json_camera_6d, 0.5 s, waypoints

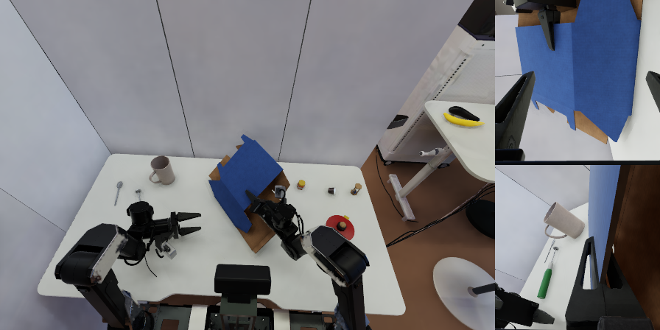R 3 99 832, -63 -60 50, 50 19 85, 2. L -174 196 793, 96 -9 26, -15 64 76, 96. Camera 853, 3 -62 -78
{"right": {"position": [0.003, 0.099, 0.832], "rotation": [0.601, -0.778, -0.182, 0.498, 0.187, 0.847], "gripper": 0.002}, "left": {"position": [-0.174, 0.196, 0.793], "rotation": [0.236, 0.766, -0.598, -0.147, 0.636, 0.757], "gripper": 0.096}}

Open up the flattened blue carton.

{"right": {"position": [0.015, 0.091, 0.821], "rotation": [0.347, -0.883, -0.316, 0.500, -0.111, 0.859], "gripper": 0.000}, "left": {"position": [-0.173, 0.197, 0.793], "rotation": [0.235, 0.766, -0.599, -0.146, 0.637, 0.757], "gripper": 0.097}}
